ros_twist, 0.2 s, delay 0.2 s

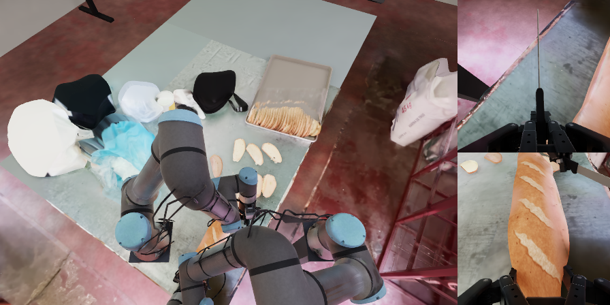R -117 177 27, 54 -20 -82, -48 -87 -11, 66. L 106 -46 21, -38 0 -93, -8 100 4, 13. Camera -170 15 1193, 49 2 -87, 0 -100 -2

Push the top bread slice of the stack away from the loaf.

right_twist: {linear: {x: 0.000, y: 0.000, z: 0.000}, angular: {x: 0.00, y: 0.00, z: 0.00}}
right_gripper: {position: 0.066}
left_twist: {linear: {x: 0.117, y: 0.014, z: -0.001}, angular: {x: 0.00, y: -0.02, z: 0.03}}
left_gripper: {position: 0.000}
